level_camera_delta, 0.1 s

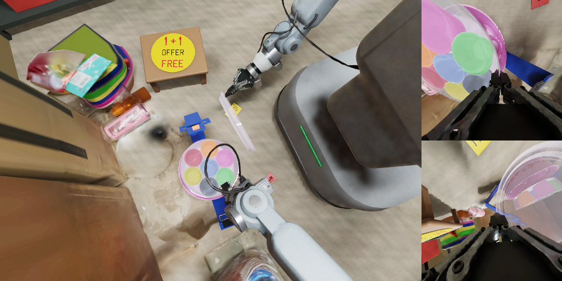R 61 766 351, -71 49 -51, 38 -34 -86, 1. L 46 786 -28, -19 98 8, 52 17 -84, 2. Camera 937, 0 98 21, 100 0 0

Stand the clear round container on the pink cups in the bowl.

R500500500500500500499 L503511504500501501498
